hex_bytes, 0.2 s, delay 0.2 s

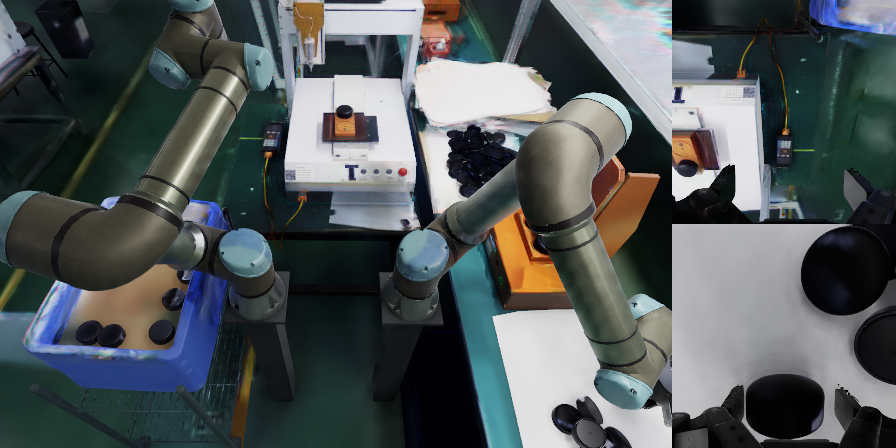R 675 962 288, 1 100 8, -97 0 23, 75. L -269 563 941, -1 88 47, -100 -2 1, 88. Camera 998, 0 76 64, 100 -1 0

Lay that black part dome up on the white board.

81E7FF8078035117FD263800800800800800800000
